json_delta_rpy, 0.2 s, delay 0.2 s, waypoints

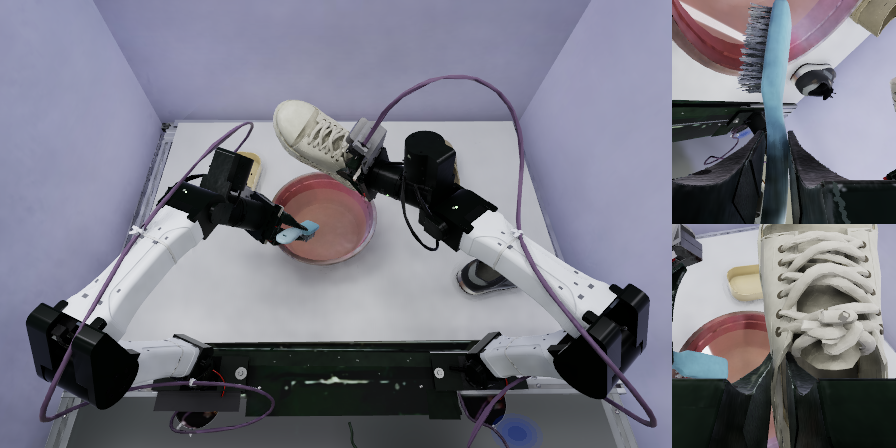R 329 -3 305, 56 80 -19, 82 -52 22, 6. L 248 88 205, 27 -58 -77, 67 -46 58, 17. Camera -111 12 849, 50 0 -86, 0 -100 0

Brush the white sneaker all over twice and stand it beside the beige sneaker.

{"right": {"position": {"x": 2.5, "y": 0.9, "z": -16.7}, "rotation": {"roll": -1.7, "pitch": 2.3, "yaw": -0.6}, "grip": 0.00}, "left": {"position": {"x": 2.5, "y": 1.4, "z": -0.3}, "rotation": {"roll": 0.3, "pitch": -0.3, "yaw": 0.2}, "grip": 0.00}}
